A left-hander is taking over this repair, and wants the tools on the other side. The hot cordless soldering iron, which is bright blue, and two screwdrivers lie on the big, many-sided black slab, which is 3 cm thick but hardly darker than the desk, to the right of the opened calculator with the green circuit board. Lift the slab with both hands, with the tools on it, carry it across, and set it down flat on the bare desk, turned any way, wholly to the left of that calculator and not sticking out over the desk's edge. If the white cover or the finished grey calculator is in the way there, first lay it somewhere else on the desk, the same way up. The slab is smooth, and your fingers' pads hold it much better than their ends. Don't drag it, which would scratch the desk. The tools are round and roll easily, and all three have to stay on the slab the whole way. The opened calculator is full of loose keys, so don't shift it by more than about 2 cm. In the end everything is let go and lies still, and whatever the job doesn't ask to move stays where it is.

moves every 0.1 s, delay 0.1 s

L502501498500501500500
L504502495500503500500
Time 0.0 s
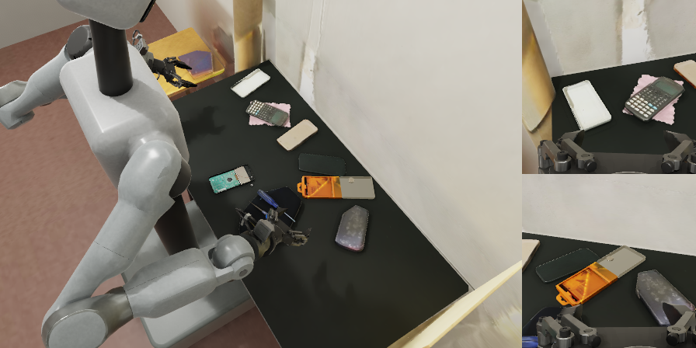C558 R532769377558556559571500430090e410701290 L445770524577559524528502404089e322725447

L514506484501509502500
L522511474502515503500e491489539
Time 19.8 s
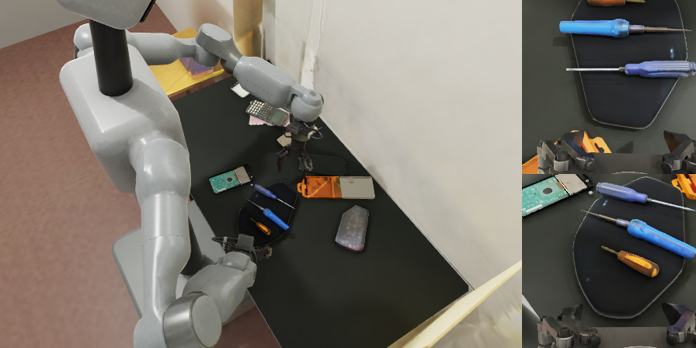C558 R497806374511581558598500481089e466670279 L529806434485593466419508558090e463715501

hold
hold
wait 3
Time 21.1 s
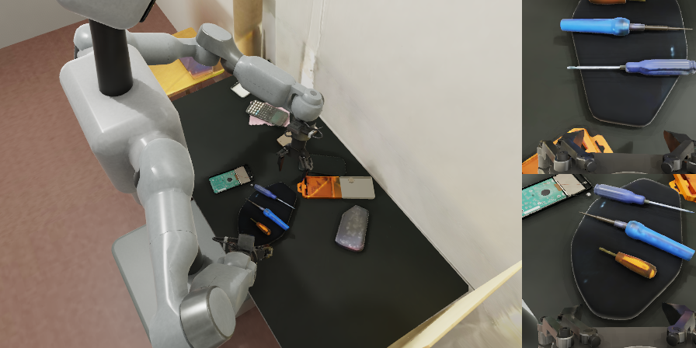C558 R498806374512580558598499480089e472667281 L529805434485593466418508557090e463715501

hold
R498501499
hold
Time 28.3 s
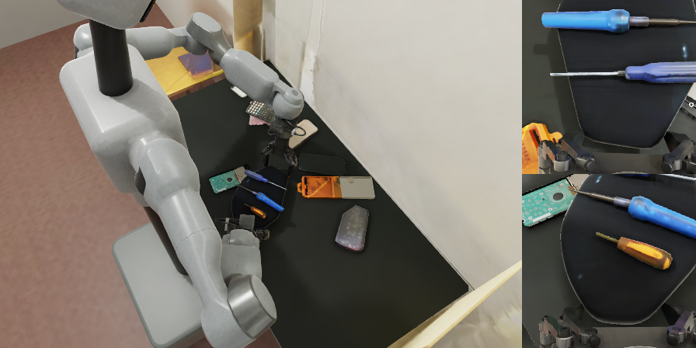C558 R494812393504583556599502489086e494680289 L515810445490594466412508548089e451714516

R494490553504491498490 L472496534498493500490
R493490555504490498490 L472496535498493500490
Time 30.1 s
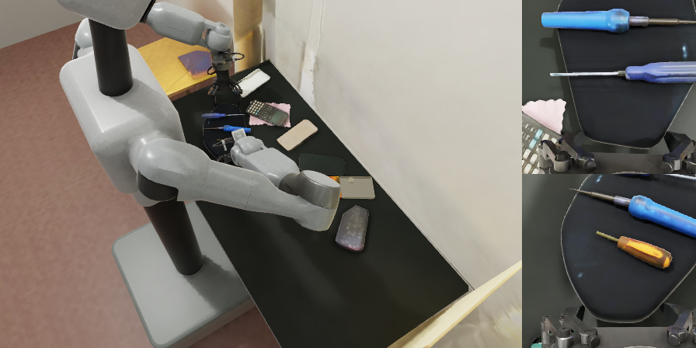C558 R477813464476583551591502540085e534703357 L470810521507594466400507499089e384701541

R495494534505496500500e502495532 L492504508497497499490
R496496529504497500500e502493528 L496506503
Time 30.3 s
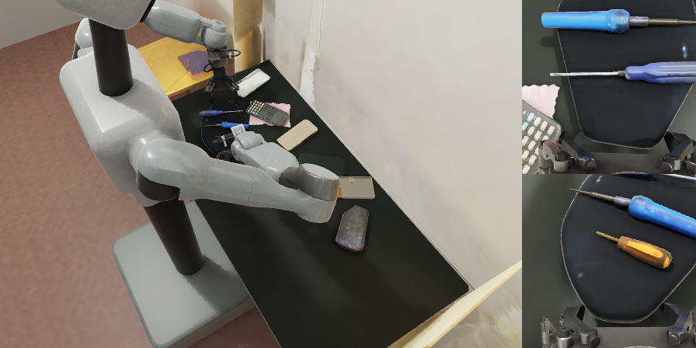C558 R476814468474582550590502543085e534703362 L467811524508594466400507496089e382700540

R498496524504497499500 L499506498e497507498
R498497519504498500500 L501507493498500499490e499508498
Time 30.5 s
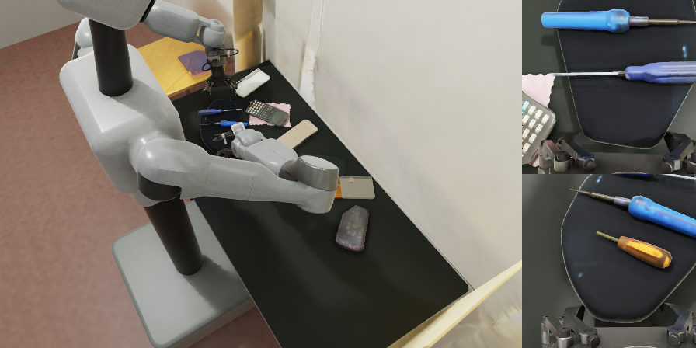C558 R476816470474583550590502544085e535703366 L466813526509594466400507495089e381701540

R498497516505499500500 L503507491
R499498515505500500500 L504508490
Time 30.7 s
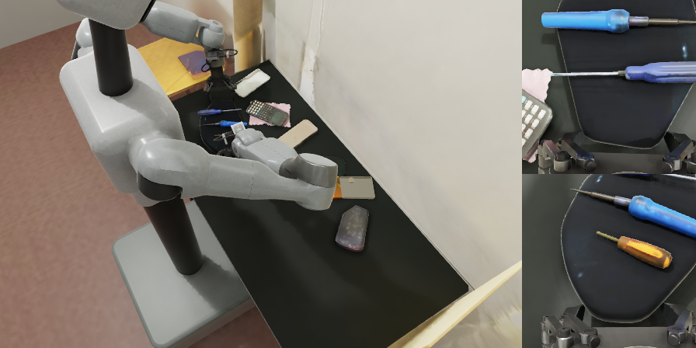C558 R476817471473583550590502545084e534704367 L466815527509594467400507494089e381702540

R499497514504500500500e500499509 L504508490
R498495514504499500500e500497510 L504506489
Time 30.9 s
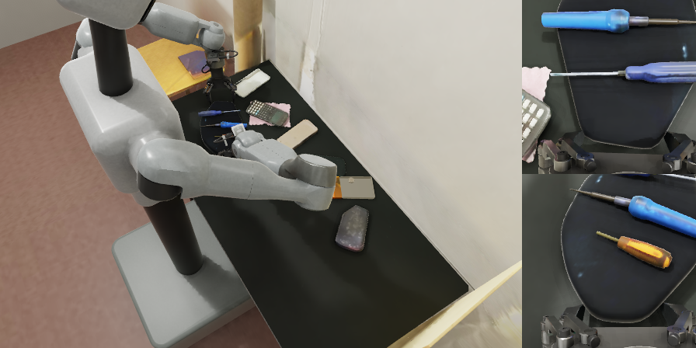C558 R475819471474583550590502544084e534704368 L466816527509594466400507494089e382703540

R499493515504499500500 L505503489
R500492515504500500500 L505502490
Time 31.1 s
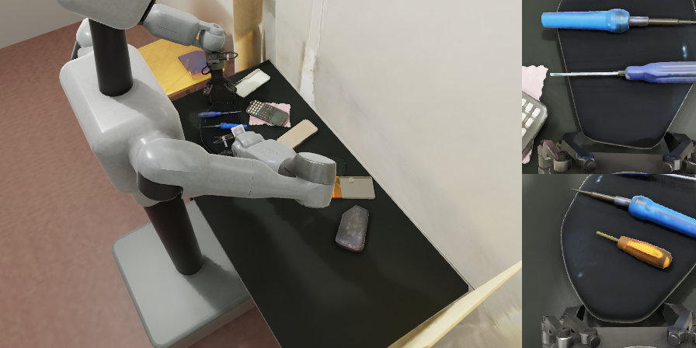C558 R475820471474583550590502545084e534704369 L466817527509594466400507494089e382703540

R499492514504500500500 L505502489
R498492514505500500500 L504502489
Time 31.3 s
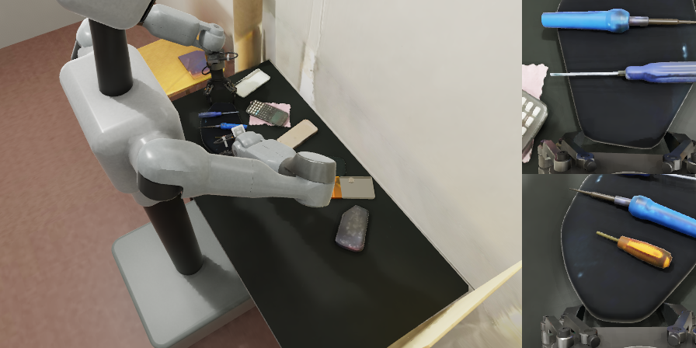C558 R476820471474583549590502544084e534704369 L466818527509594466400507494089e382704540

R499492514505500500500 L504502489
R499491514504499500500 L504501489
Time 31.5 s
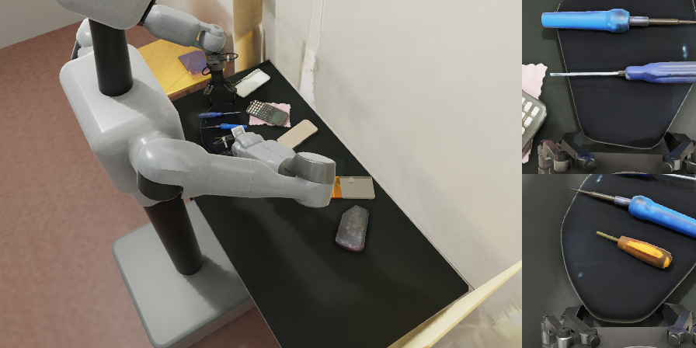C558 R475821471474583550590502544084e534704369 L466819527509594467400507494089e383704540

R499490514504499500500 L505501489
R499490514504500500500 L505500489
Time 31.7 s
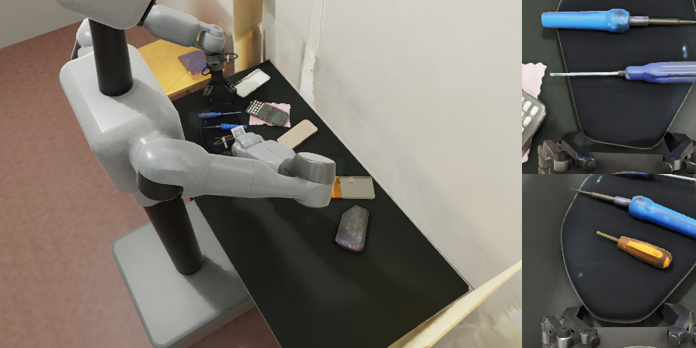C558 R475821471474583550589502545084e534705369 L466819527509594467400507494089e383704540

R499490513504500500500 L505499488
R499490513504500500500 L505499488
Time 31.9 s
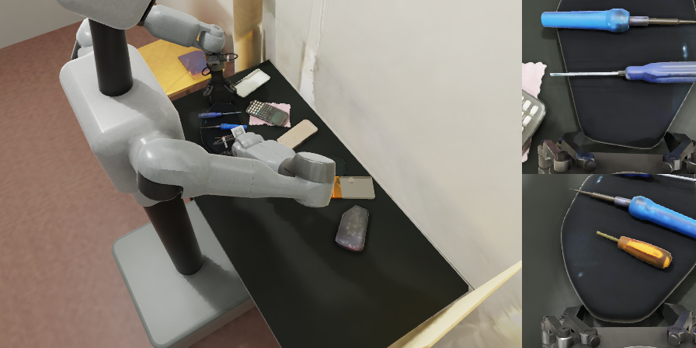C558 R475821471474583550590502545084e534705369 L466819527509594467400507494089e383704540

R499490513504500500500 L505499488
R499490513504500500500 L505499488
R499490513504500500500 L505499488
R499490513504500500500 L505499488
R499490513504500500500 L505499488
R499490513504500500500 L505499488
R499490513504500500500 L505499488
R499490513504500500500 L505499488
R499490513504500500500 L505499488
R499490513504500500500 L505499488
R499492511504500500514 L504499490498501499514
R499493508504500500505 L503499493
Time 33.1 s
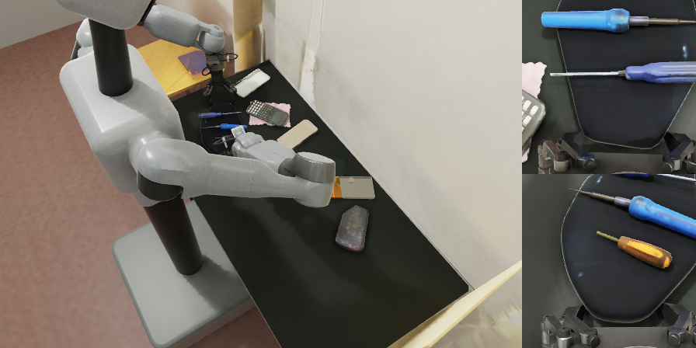C558 R475821471474582550589501545085e534705369 L466819527509594467400507494089e383704540

R500495503504500501500 L502499497
R502497498 L500500502
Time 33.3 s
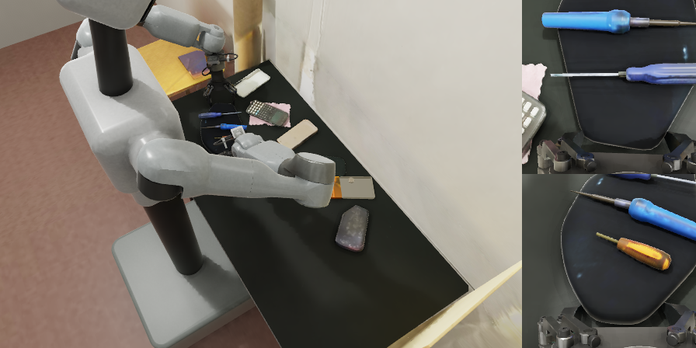C558 R475821472473581552589501545089e534705368 L466819527509593465400508495090e383704540

R504497495 L499498506
R505496493 L499497510
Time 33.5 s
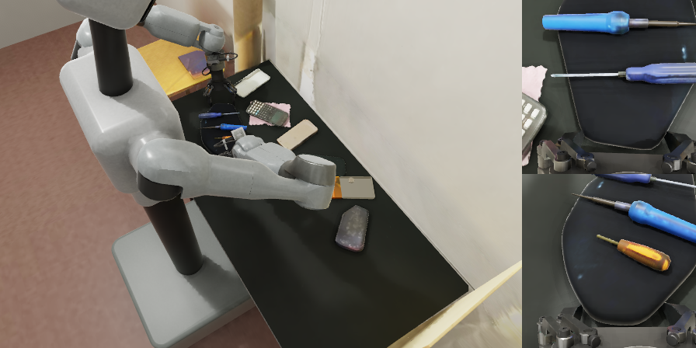C558 R476820471473580553589500545089e534704367 L466819527509593464400508495090e383704540

R505492491 L499492513
R505487491 L500488515
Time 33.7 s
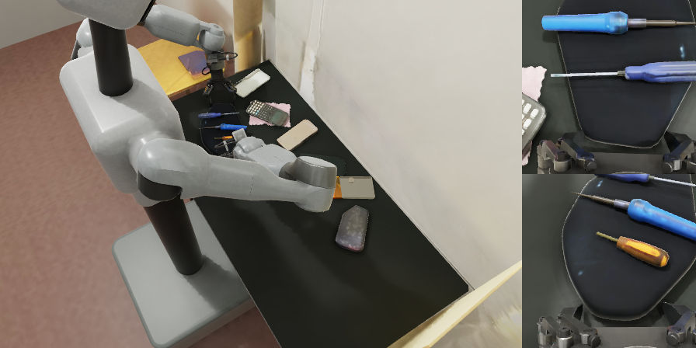C558 R476819469473580553590500545089e534703365 L466818528509593463400508496090e383704540

R506478490 L501479517
R507472489 L500472518
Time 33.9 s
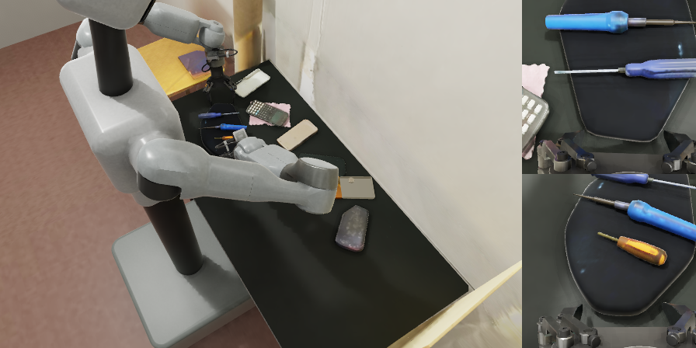C558 R477816467473580553589500545089e535701362 L465815530508593463400507496090e382702540

R508468490 L501468519
R508468490 L501469517
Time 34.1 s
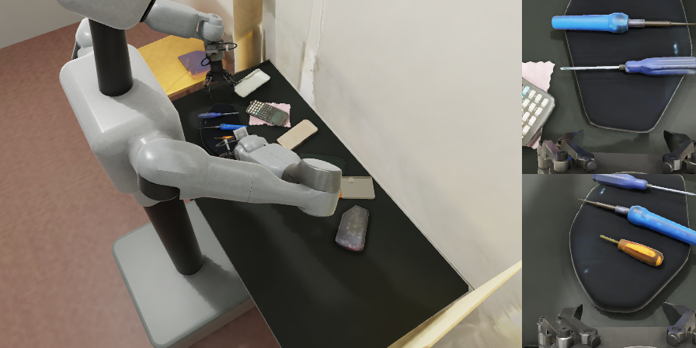C558 R478810465473580553589501545089e536697359 L465808533509593464400507495090e380700540

R507475493 L501477513
R505482495 L501484510
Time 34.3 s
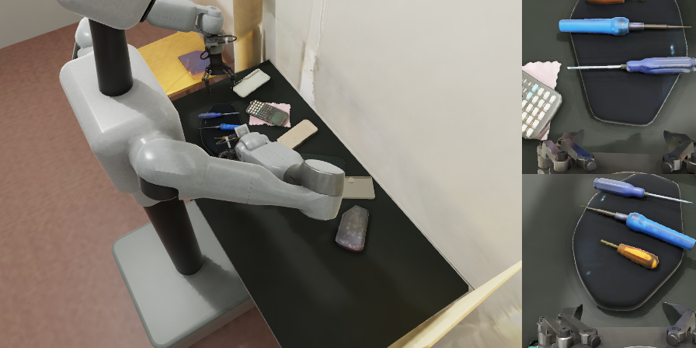C558 R479805463473580553589500545089e536694355 L466803535509593464400508495090e379699540

R503491497 L500492506
R502496499e501493501 L500495505
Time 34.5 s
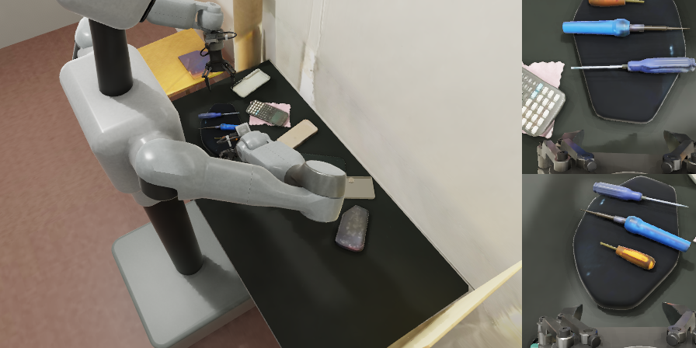C558 R480803463473580553589500545089e536692354 L466802536509593464400508495090e379698540

R501498500e501494503 L500498504
L500498504
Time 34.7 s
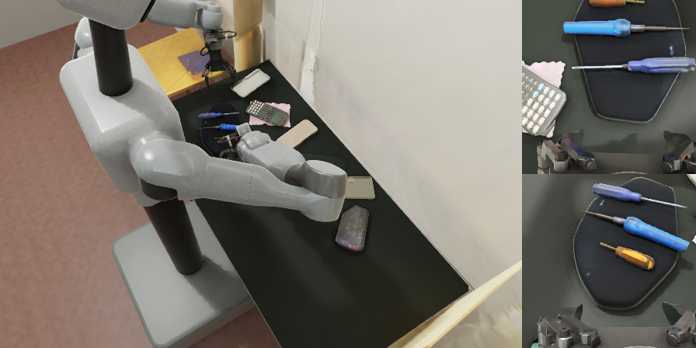C558 R480803462473580553590501545089e536691354 L466802536509593464400508495090e379698540

L500498504
L500498504
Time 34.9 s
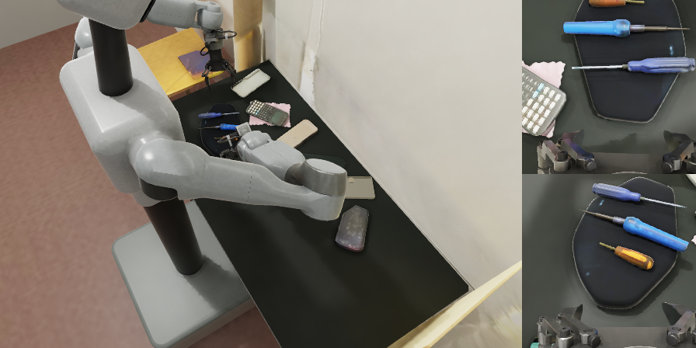C558 R480803463473580553590500545089e536691354 L466802536509593464400508495090e379698540

L500498504
L500498504
L500499503
L499500502
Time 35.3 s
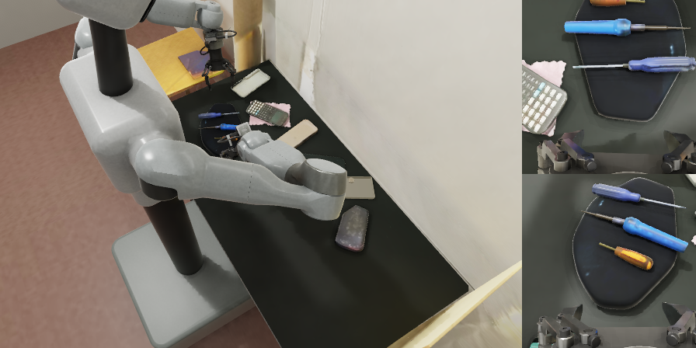C558 R480803463473580553589500545089e536691354 L466801536509593464400508495090e379698540

L499500502
hold
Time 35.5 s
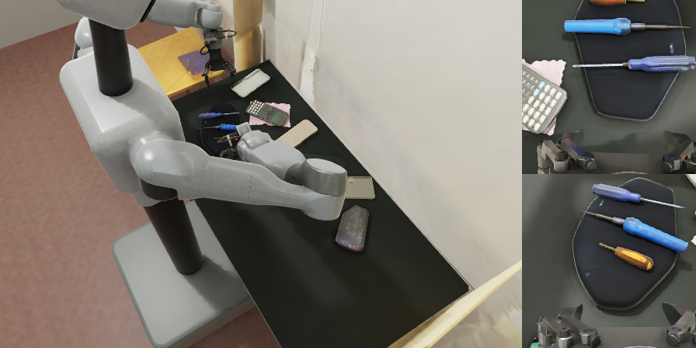C558 R480803463473580553589500545089e536691354 L465801536509593464400508495090e379698540

hold
hold
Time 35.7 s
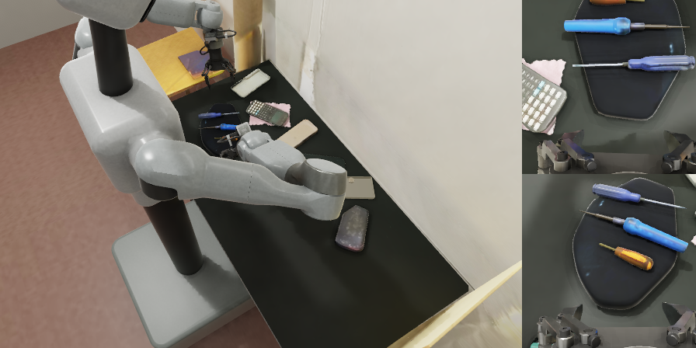C558 R480803463473580553589500545089e536691354 L465801536509593464400508495090e379698540

hold
hold
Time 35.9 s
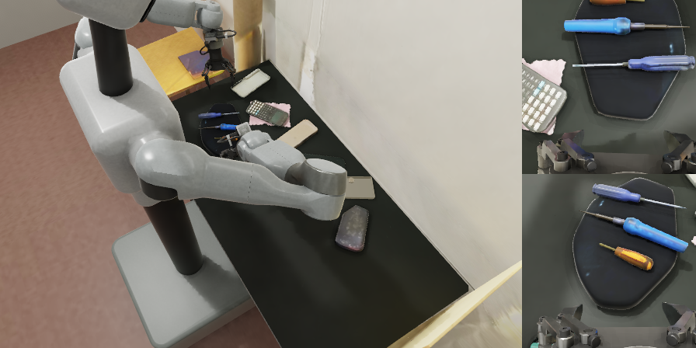C558 R480803463473580553589500545089e536691354 L465801536509593464400508495090e379698540

hold
hold
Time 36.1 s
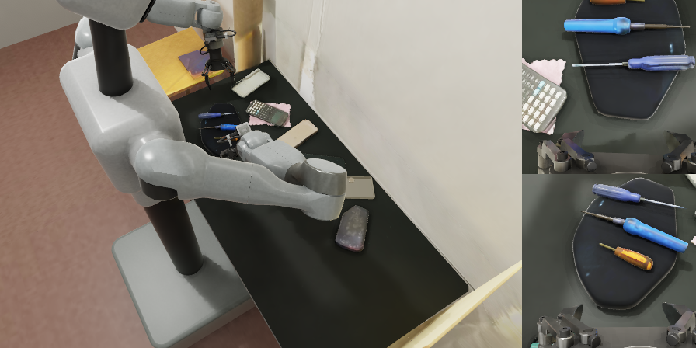C558 R480803463473580553589500545089e536691354 L465801537509593464400508495090e379698540

hold
hold
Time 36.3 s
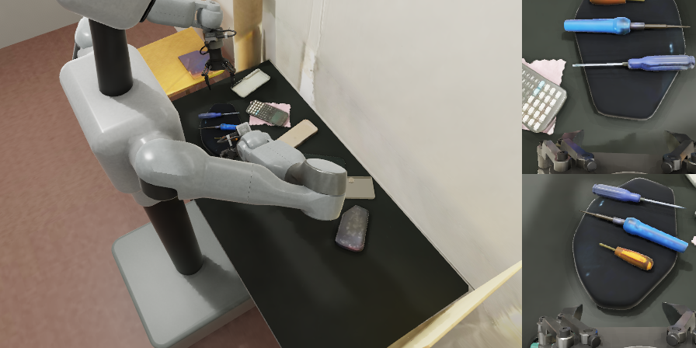C558 R480803463473580553589500545089e536691354 L465801537509593464400508495090e379698540

hold
hold
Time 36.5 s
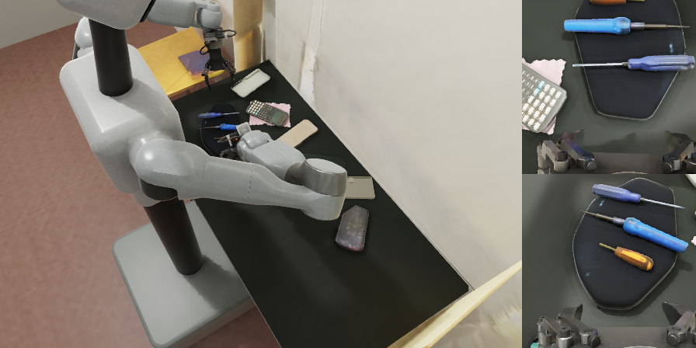C558 R480803463473580553589500545089e536691354 L465801537509593464400508495090e379698540

hold
hold
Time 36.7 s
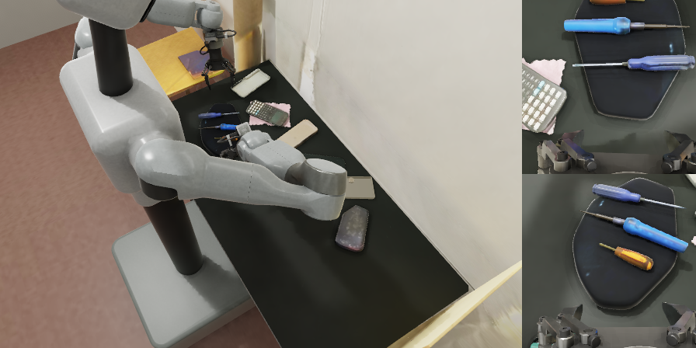C558 R480803463473580553589500545089e536691354 L465801537509593464400508495090e379698540

done
